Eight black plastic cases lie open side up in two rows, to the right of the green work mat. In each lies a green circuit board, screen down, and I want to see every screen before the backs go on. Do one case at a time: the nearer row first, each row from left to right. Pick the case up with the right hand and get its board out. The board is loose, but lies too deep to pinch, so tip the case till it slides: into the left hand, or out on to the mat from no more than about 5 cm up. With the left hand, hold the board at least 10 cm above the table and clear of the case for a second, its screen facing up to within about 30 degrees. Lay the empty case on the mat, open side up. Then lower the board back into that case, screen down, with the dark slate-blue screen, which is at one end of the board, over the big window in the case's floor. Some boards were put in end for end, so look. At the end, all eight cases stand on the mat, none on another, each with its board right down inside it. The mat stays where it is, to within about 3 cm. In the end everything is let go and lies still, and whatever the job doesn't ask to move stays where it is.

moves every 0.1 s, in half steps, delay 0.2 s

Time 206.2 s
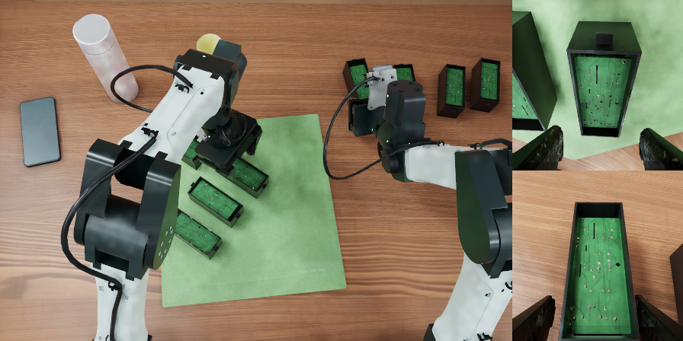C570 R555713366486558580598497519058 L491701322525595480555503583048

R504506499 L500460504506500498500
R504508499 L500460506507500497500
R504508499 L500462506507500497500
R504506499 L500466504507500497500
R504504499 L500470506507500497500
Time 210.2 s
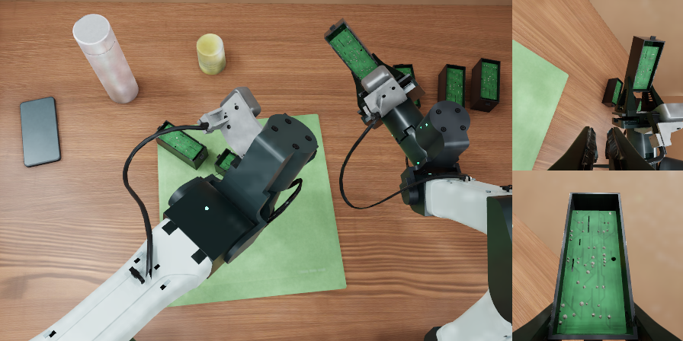C570 R543667358453499588571440537040 L510650319530555578560426529005

R470394467553474477490 L505480507529482491500
R470390467553474477490 L505480507529480491500
R468382467556474478490 L507480508527480487500
R469370469560474479490 L508482510525480488500
R469366469562474478490 L508488514524480489500
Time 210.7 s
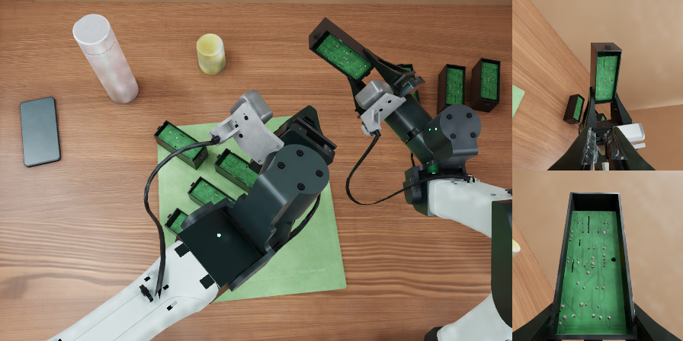C570 R537657352438486577556423531040 L516640319531529590548413512005

R469368469560474479490 L510496520522482489500
R470368467560474479490 L514506535517482493500
R470366467561474481490 L519506548513484495500
R478380470548482486490 L514512546504488500500
R484398476536490493490 L509506539501490504500
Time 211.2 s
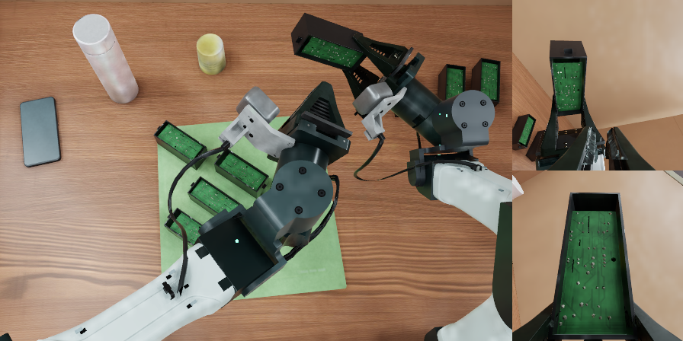C570 R530642348422475557541410516040 L519629322527504596530405495005

R490416480525496497490 L500500532501492502500
R492422486521500498490 L498504533500492504500
R495422487519502499490 L498510533500494504500
R495416487520502501490 L500512532498494505500
R492414486520502503490 L500512532498494505500
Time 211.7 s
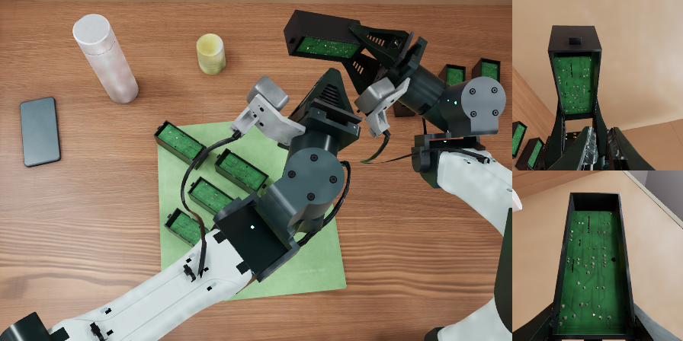C570 R528635346417473549535407509040 L521627325525501597529404494005

R492420486520502503490 L503512529498496505500
R492428486518502502490 L503516525498498505500
R496432489516502502490 L504520520498498505500
R496432489519502504490 L503520518498498505500
R495432487519502504490 L505520517496498506500
